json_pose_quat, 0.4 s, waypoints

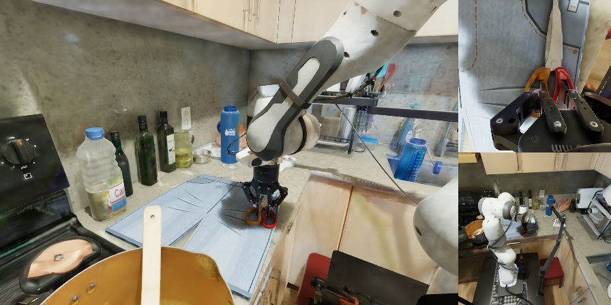R 399 -182 29, -1 2 -100, -97 -24 0, 26. Camera 201 372 432, 47 -81 -34, -86 -51 1
{"arm": {"position": [0.399, -0.182, 0.029], "rotation": [0.005, -0.788, 0.615, 0.007], "gripper": 0.026}}

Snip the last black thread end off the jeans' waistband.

{"arm": {"position": [0.391, -0.177, 0.026], "rotation": [0.001, -0.792, 0.610, 0.000], "gripper": 0.038}}
